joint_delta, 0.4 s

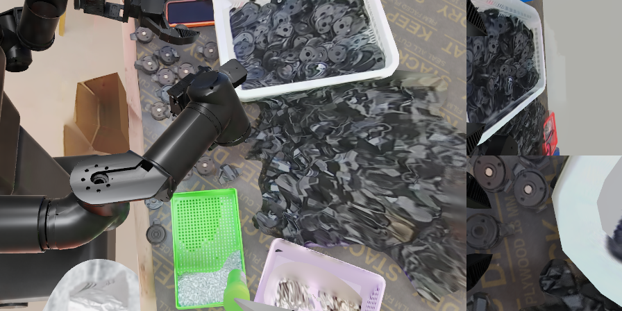R joints -88 -2 96 -53 -145 74 -55, 442 35 23, -1 1 -100, 62 -79 -1, 54. L joints 1 8 9 -157 16 77 -3, 475 228 209, 95 -14 -26, -14 -99 0, 94. Camera 482 -417 1071, 3 35 -93, 100 -7 0

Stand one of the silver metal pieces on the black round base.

R494498500500486503491501
